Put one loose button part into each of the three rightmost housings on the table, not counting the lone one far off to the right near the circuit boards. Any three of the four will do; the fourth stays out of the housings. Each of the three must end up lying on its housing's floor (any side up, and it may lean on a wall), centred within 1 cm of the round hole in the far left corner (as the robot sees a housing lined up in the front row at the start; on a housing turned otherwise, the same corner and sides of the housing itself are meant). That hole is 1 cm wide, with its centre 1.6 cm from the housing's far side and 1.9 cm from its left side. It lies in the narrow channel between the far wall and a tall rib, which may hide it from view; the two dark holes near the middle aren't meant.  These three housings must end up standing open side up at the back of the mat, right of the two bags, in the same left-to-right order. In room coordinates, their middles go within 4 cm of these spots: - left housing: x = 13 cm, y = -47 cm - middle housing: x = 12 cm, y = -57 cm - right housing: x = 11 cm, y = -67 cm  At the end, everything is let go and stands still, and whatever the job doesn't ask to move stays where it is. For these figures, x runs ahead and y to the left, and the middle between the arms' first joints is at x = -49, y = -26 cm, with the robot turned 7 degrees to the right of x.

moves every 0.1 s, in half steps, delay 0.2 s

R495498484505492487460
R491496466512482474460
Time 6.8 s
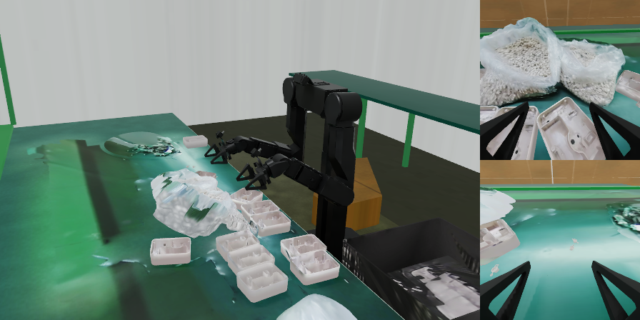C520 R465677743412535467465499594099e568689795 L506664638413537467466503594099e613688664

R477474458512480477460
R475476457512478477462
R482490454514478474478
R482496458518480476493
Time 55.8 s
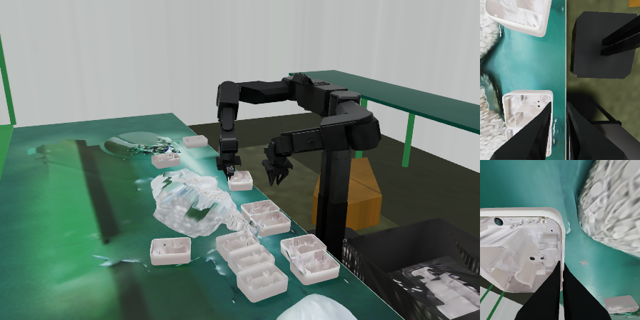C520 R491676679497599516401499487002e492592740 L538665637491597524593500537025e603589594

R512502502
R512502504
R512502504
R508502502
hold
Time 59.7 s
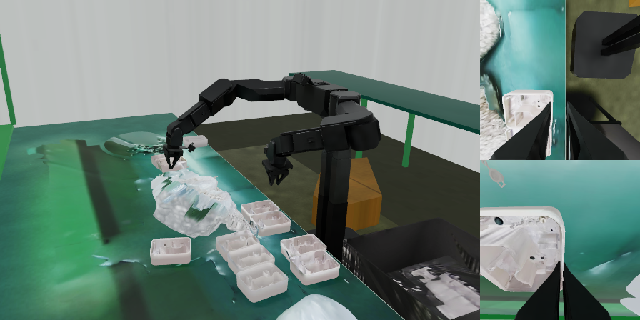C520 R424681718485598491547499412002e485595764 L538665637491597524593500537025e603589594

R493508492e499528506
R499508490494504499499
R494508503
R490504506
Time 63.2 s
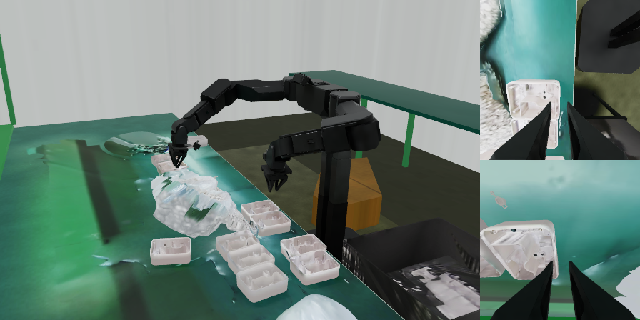C520 R435677716488599494545500411025e484594772 L536669626491598516593502537025e603590594

R567502486501494494500 L503528511500504496500
R567500486501496494500 L503518511500504496500
R565498485502498496500 L500510509
R566498483502496496500 L500510509
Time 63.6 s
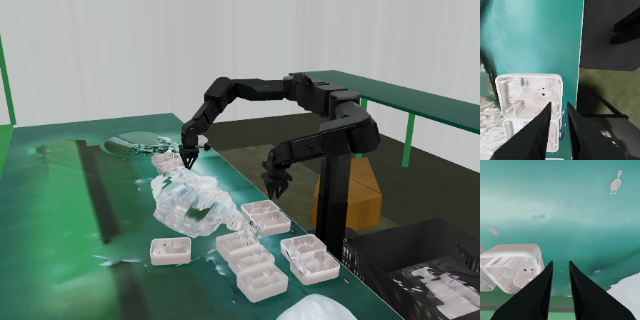C520 R448679715492600497545500411025e484593774 L536674625492598515592502538025e602591594

R568496480500494496500 L500510509
R566496479498496495500 L501510510
R566496479498496495500 L503508506
R561498480500496496500 L504506502
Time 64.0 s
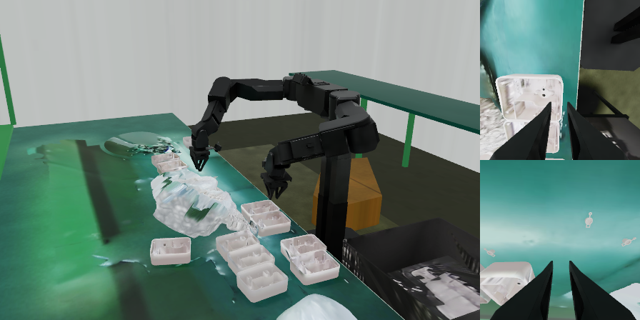C520 R461680713496600499545501411025e484592774 L536674625493598516593501537025e601591594

R545498484
R536500483499496497500
R536500483
R537502481
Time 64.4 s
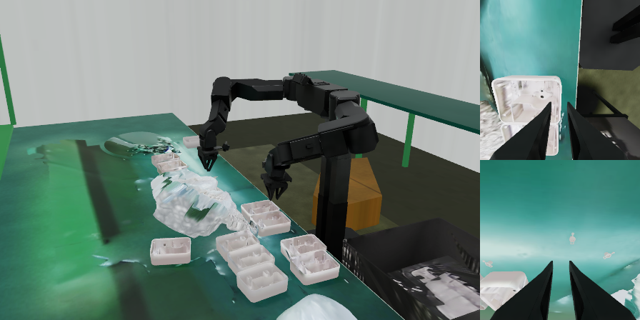C520 R468679712497600500545501411025e484592774 L537675626493599516593500537025e601592594

R536504483498496495500
R531504485500496496500
R518502487
R513508484
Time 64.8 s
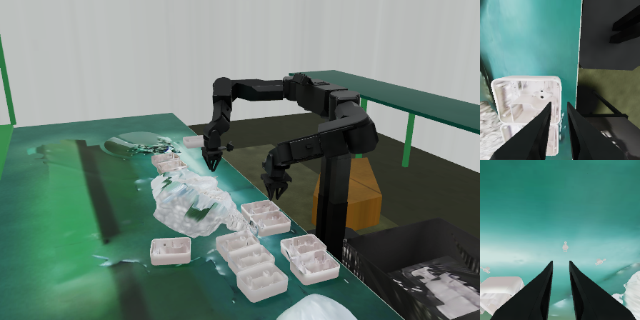C520 R473680712498600500545501411025e484593774 L537675626493599516593500537025e601592594

R509514487
R507518488
R503518490
R501510489
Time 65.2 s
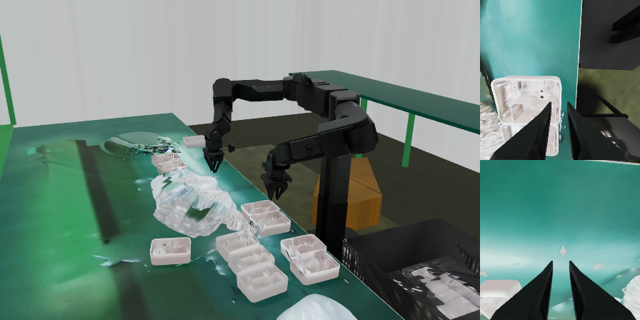C520 R475681711499600501546501411025e484594773 L537675626493599516593500537025e601592594

R499506490
R496502491
R496502491
R496502491
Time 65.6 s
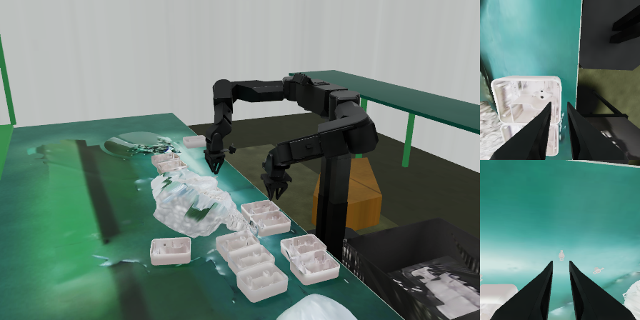C520 R476682711500600500547500412026e484595773 L537675626493599516593500537025e601592594

R496502491
R497502494
R497500496
R496500498
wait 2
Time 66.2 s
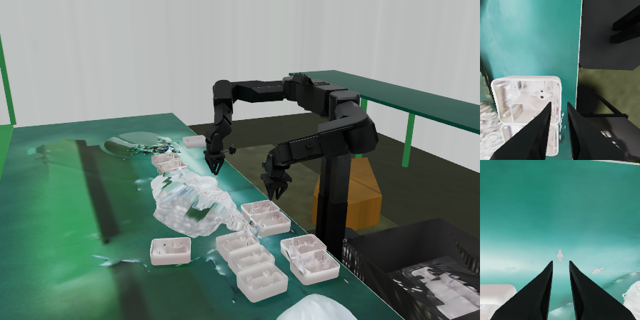C520 R475683710500600500547500412026e484596772 L537675626493599516593500537025e601592594

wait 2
R505512503 L499516506
R512526507 L501532512500502500500
R513528509 L504540514
R510520507 L502540508
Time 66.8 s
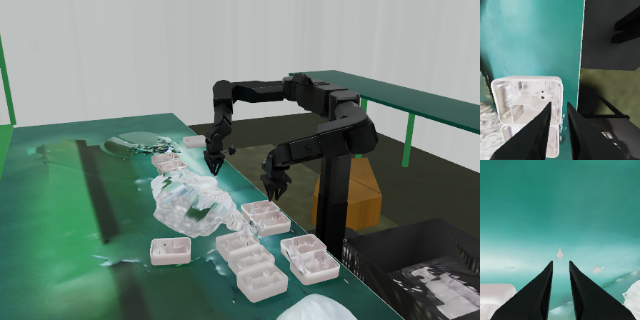C520 R476685710499600499547500411025e484597772 L536678626493599515593501537025e600593594

R502512505 L502526501
R502512505 L503514499
R502512505 L499504497
R497508505
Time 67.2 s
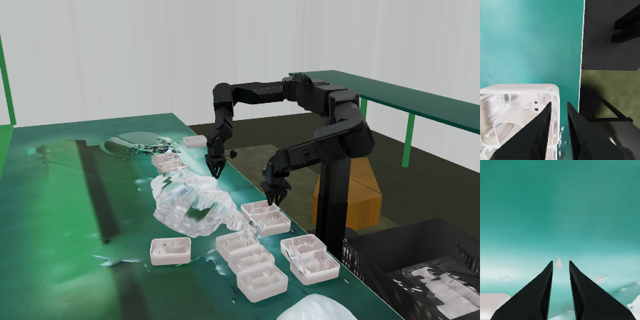C520 R477688710499600500547500412025e484600772 L537683627493598516593500536025e597595594

R497504505500500500474 L501502498500500500475
R500504504500500500474 L501502498500500500475
R499504506500502500489 L501502498500498500488
R499502506503502499495
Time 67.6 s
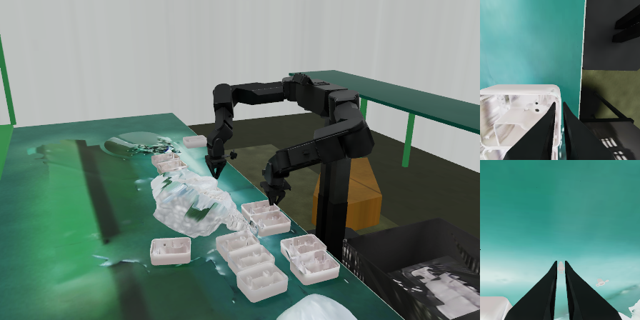C520 R477689710499600499547500412006e484600772 L536684627493598516593501536002e597595594

R501502507501500498495
R500502504500500500495
R500502504
R503502504
R503494504 L499492506
R501486503 L497484514
R499452502 L493468521
R499422502 L490452527
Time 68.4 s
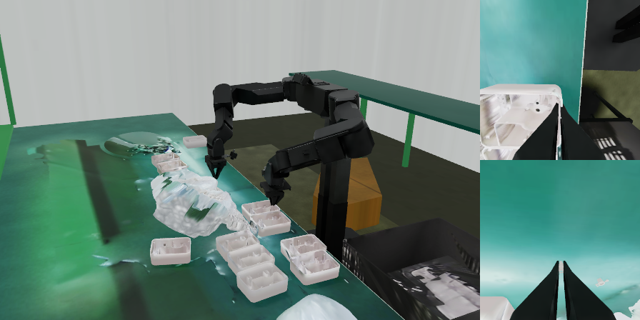C520 R477689710499600499547500412006e484599773 L536684627494599515592500538002e597595594

R496432495 L489448524503506504498
R498464492 L489454517502506505498
R508492498 L493466510
R511498501 L494468511
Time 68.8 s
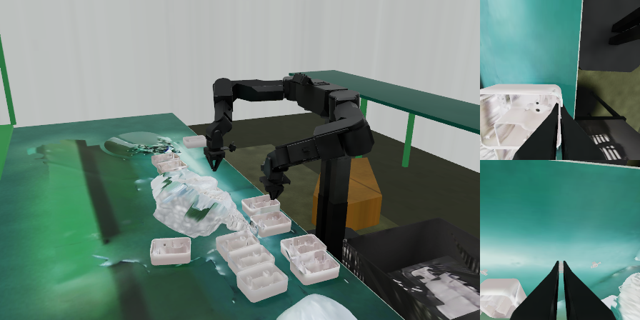C520 R475679710498600499546500411006e484594774 L536678629495599515593499538002e597593594

R511498501 L495468509
R506498501 L495468509
L495470509
L495472509
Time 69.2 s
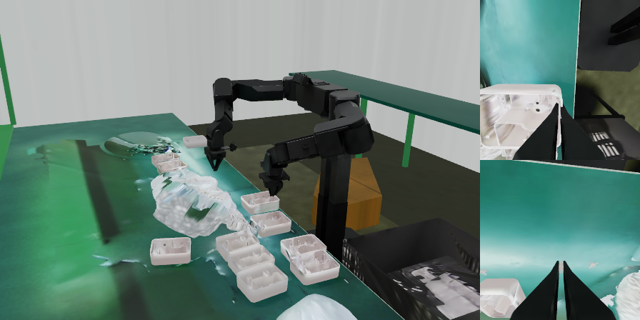C520 R476679710499600499547500412006e484593774 L536675630495599515593499537002e598592594

L496478507
L496482507
L497484505
L497484505
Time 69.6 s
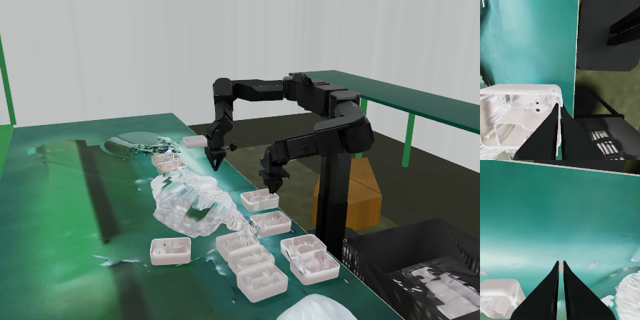C520 R477679711499600499547500412006e484593774 L535673631495599515593499537002e598591594

L497484505
L497484505
L498488504
L502494501
L501496498
hold
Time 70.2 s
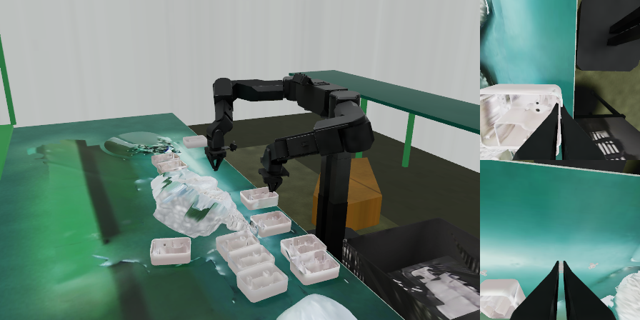C520 R477679711499600499547500412006e484593774 L535672631494599516593500536002e598591594

hold
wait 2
R483498511500516500495 L501500519500516500498
R467496523500532500495 L504500539500532500498
R454496527500540500495 L498500549497540501498
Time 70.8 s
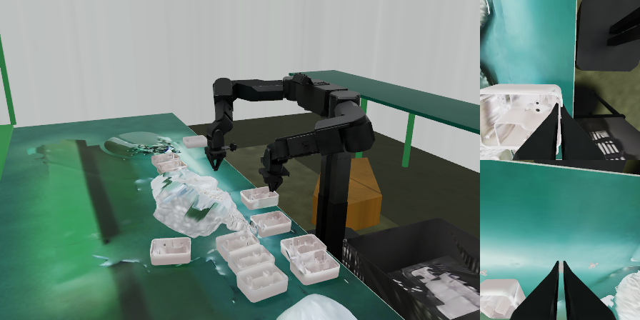C520 R477678711500600500544500410006e484594775 L536671632495598517594499533002e597591594

R447502531500542500495 L492498561499544502498
R449502527499542502495 L486498563499546502498
R451500528500542500495 L489500558500544500498
R451502528500542500495 L477504551499544502498
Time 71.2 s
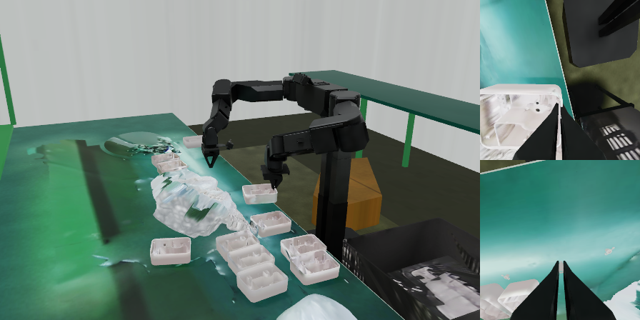C520 R469677717499600500518500402006e484596779 L537671640500599517600499507002e592591595

R448502529500542500495 L465506547501544503498
R450502530498542499495 L459512546502542501498
R448502533500544500495 L457520538500538500498
R451502532500544500495e500512509 L455520537500538500498
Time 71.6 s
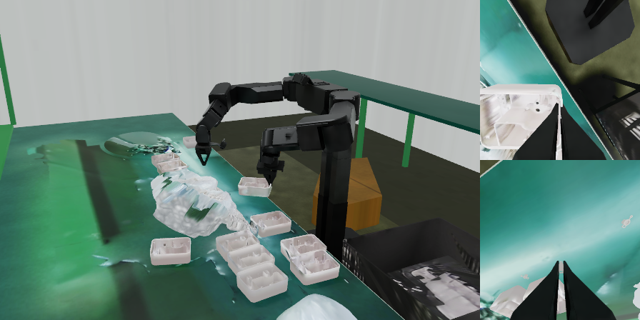C520 R461676722499600500491500400006e484600782 L534671649504598517597500475002e581593598

R452502531498542499495e502510505 L456518540500538500498
R443496535502542501495 L456518544502538501498
R445498534500544500495 L455518546502538501498
R455506533499544497495 L459518551504536500498e440542536
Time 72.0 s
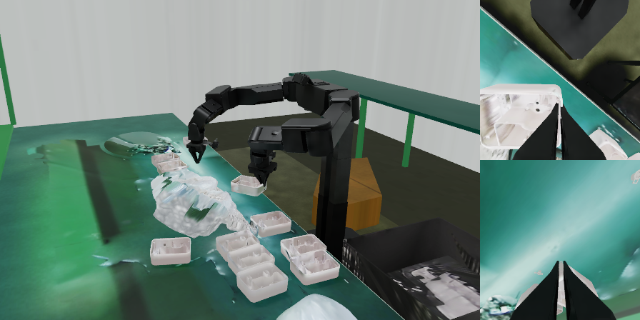C520 R452674727498600500463499407006e484603784 L527674653509599513585499448002e569599603

R460508528499544497495 L459518555506538501498e435506540
R447500535504544502495 L468510551503544499498
R443496538502544501495 L477510556501546498498
R443488530499544502495 L486524531494530499498
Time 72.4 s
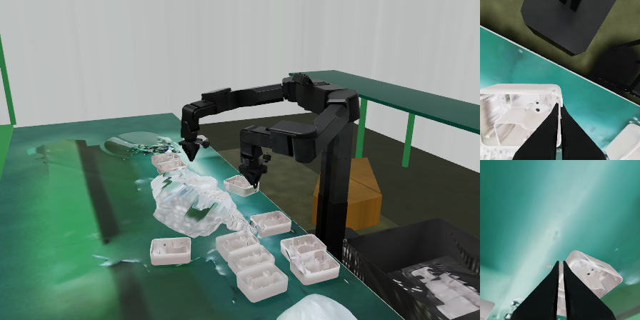C520 R445676734500600500438500421006e484605786 L519677661512598515570502429002e559603608

R447490526500544500495 L499538515496510498498e467486528
R451494528502542501495 L503538506e480494516
R451494528502542501495 L504526497496502495498
R471512516499528497495e497484476 L485510503
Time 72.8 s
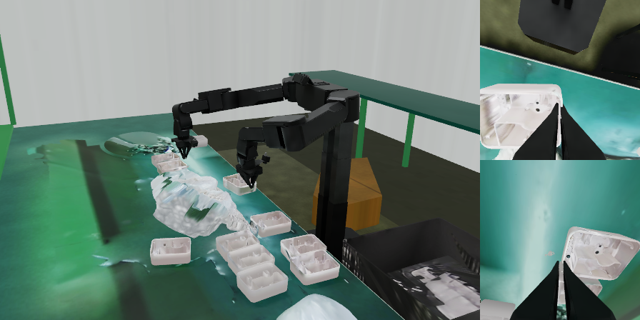C520 R436674740499600501419499441006e484605784 L519683664515598512561500420002e552597613

R489528508499512497495e497484476 L485512506
R494518511508500502495 L490514506
R497506505 L492514507e483492516
R496498500 L492512507497502501524e483490516
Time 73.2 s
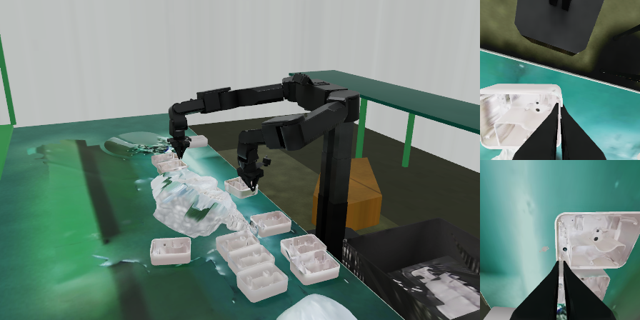C520 R433677742501600499413500451006e484603782 L518683664514598512561501421002e551596614

R496498500 L494510506496502500524
R496498500 L495508509498502499518
R496498500 L494508511
L495508509
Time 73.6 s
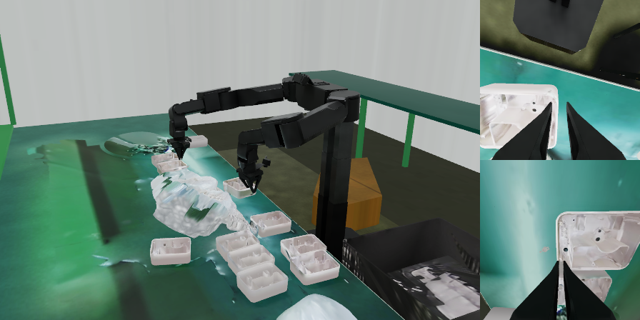C520 R433677742501600499413500451006e484603782 L518684663513599510561500421025e550595615

L497506505
L499504502
R498502504
hold
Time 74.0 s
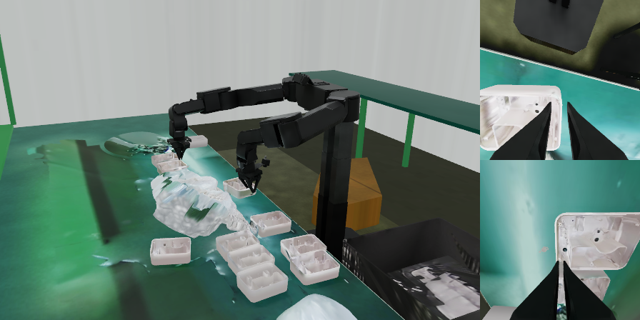C520 R433677742500600500413500451006e484603781 L517684664514599510560500420025e549595616

L500492500
L500480500
Re500482491 L500472500
Re499478488 L498466504
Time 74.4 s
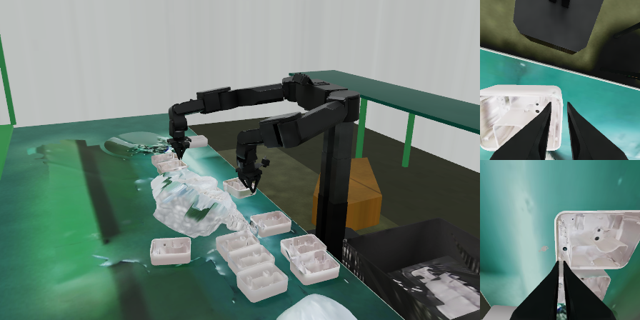C520 R432677742500600500413500451006e484602781 L517684664514598510560499420025e549594616

R498496508 L496468503e504462502
L500470504e503462504
R504502497 L502476496
R504502497 L507482504
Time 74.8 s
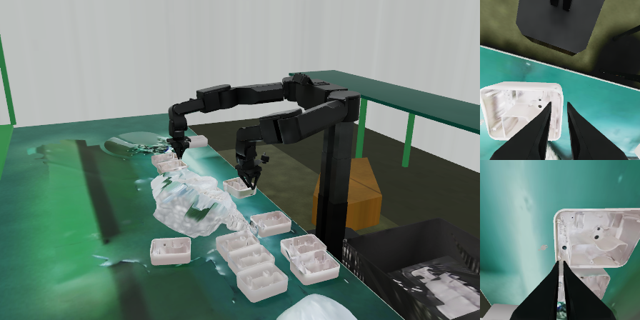C520 R432677742499600501413500451006e484600780 L516679664513599510561500421025e549591616

R504502497e499482488 L508482507
Re500478487 L506480506
R496496512508498502495 L504484505e501476503
R500498496 L506488506e501480503
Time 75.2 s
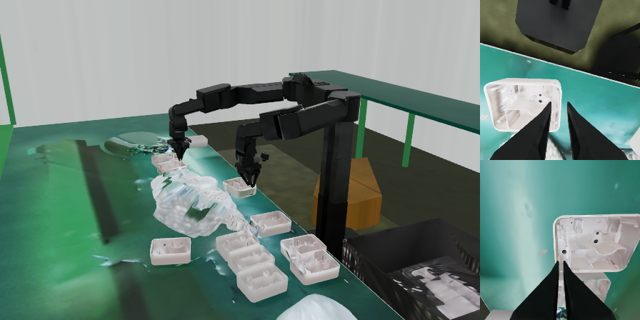C520 R432677742500600500412500452006e484599779 L516677664514599510561499421025e550588617

R500500496 L504492500
L506496506
L506496506
R500500496 L508496507
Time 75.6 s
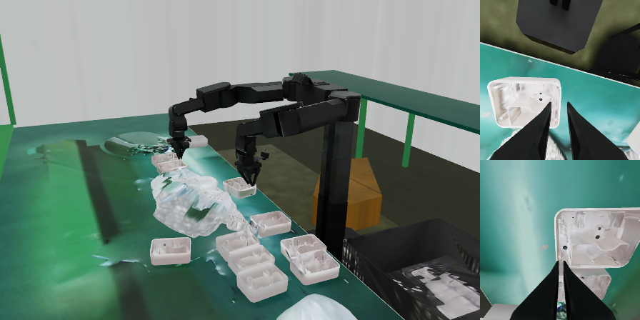C520 R432677743500600501413500452006e484598778 L516676663514599510561500421025e550586617

R500498496 L504496505
L501496503
hold
hold
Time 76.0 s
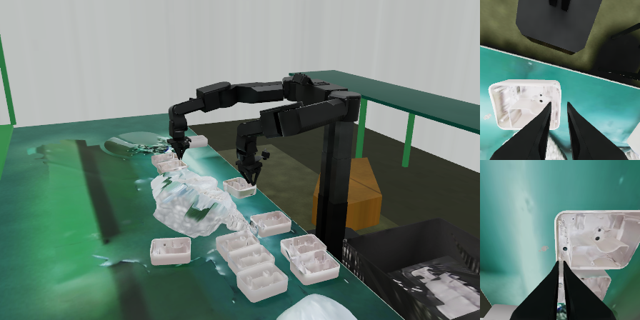C520 R432677742500600501413500451006e484598778 L517676664514599510560500420025e550585617

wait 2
R497502496498502499495
R493504492
R492504498
R495502502
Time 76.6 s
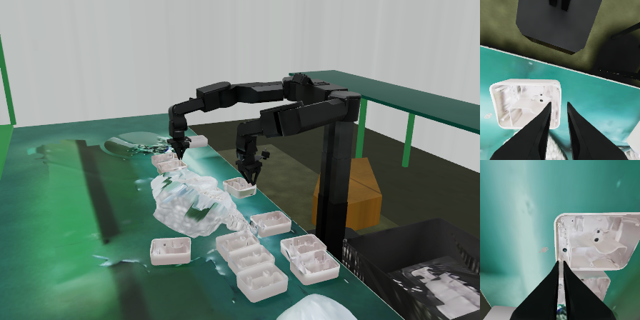C520 R432677740501600499413500451006e484598777 L517676664514599510560500420025e550585617

R495506509
R495512509
R497514510
R500516509
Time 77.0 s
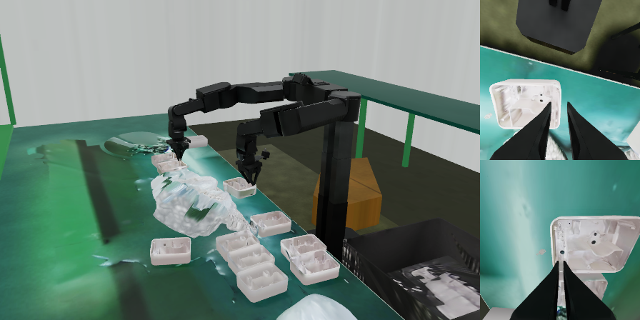C520 R432677740500600499413500451006e484598775 L517676664514599510560500420025e550585617

R498518508e501496489
R500518509e500496487
R501512512506502501495
R495500504
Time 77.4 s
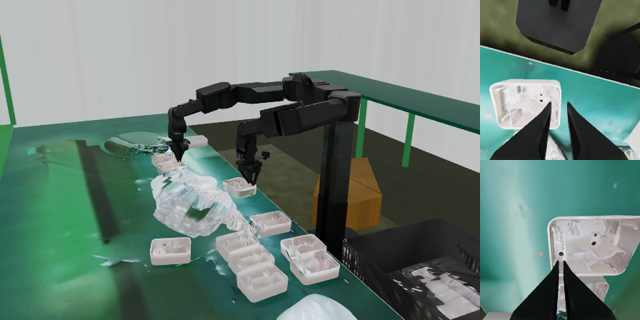C520 R432681740501600500413501451006e484598774 L517676664514599510560500420025e550585617

R497500505
R497500505
R497500505
R498500504
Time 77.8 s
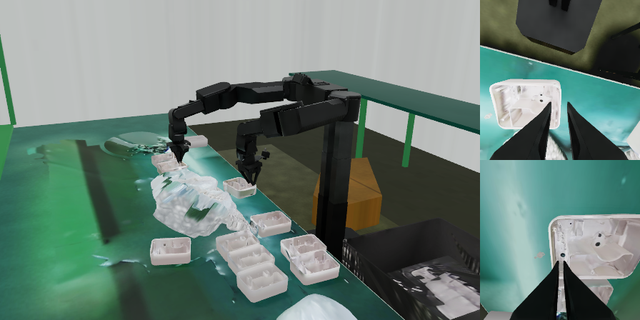C520 R432681740500600500412500452006e484598773 L517676664514599510560500420025e550585617

R497500505
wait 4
R499500502500500500514
R499500502500500500505
hold
hold
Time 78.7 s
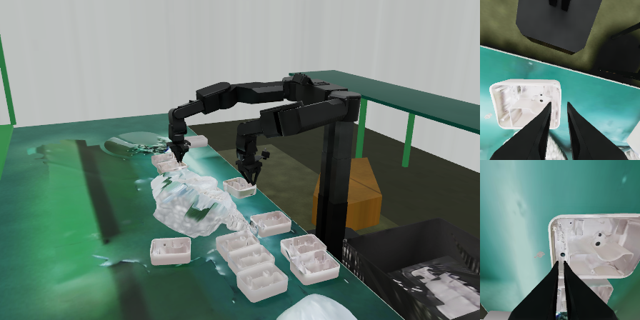C520 R432681740500600500412500452012e484598773 L517676664514599510560500420025e550585617

hold
hold
hold
hold
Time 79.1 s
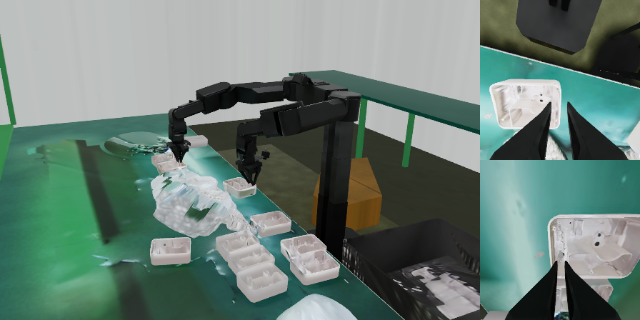C520 R432681740500600500412500452011e484598773 L517676664514599510560500420025e550585617

R498494499
R496486498
R495472497
R496460495
R498472492
R500490491e501488494
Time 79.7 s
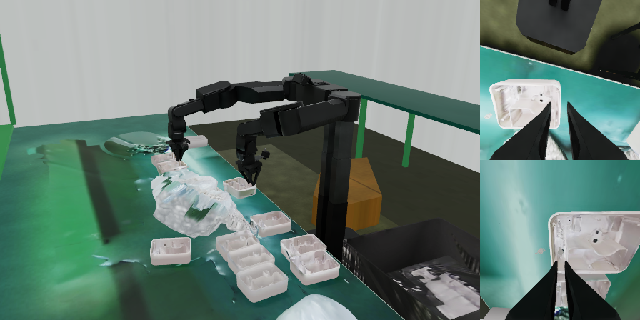C520 R431677741500600502412500452011e484596773 L517676664514599510560500420025e550585617

R505500496
hold
R504498493
R503500495
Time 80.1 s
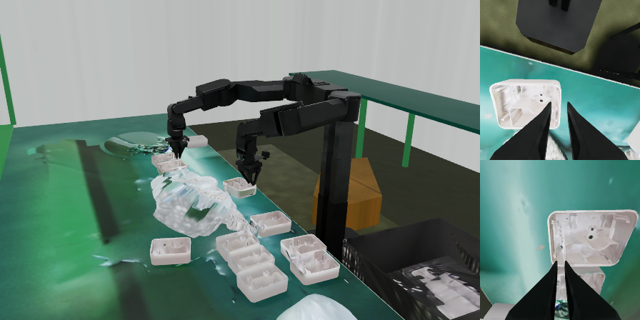C520 R430675741500600500412500453011e484594773 L517676664514599510560500420025e550585617

R503500495
R502500496
R503500495
hold
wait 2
